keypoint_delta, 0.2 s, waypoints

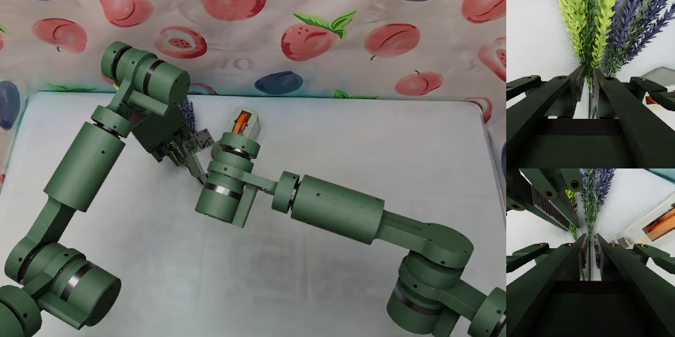R -105 896 477, -25 88 39, 87 3 49, 11. L -157 897 492, 11 99 9, 76 -14 63, 12. Camera 921, 0 89 46, 100 0 0

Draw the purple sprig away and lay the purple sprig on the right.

R499501500496500498503500503 L500501501491502490509499505
